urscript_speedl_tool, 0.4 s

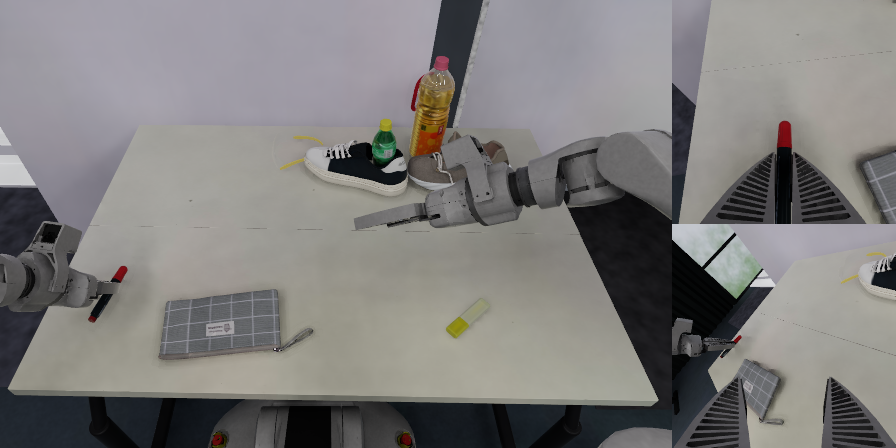R 84 595 558, -77 58 25, 60 56 57, 94. L -429 759 529, 9 84 54, 99 -1 -16, 16. Camera 815, 1 73 68, 100 -2 0

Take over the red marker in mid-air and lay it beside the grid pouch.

speedl(in_tool([-0.002, 0.001, 0.001, 0.00, 0.00, 0.01]), a=5) # right
rq_move(52) # right
speedl(in_tool([-0.038, -0.008, 0.051, -0.01, 0.00, 0.00]), a=5) # left
rq_move(255) # left
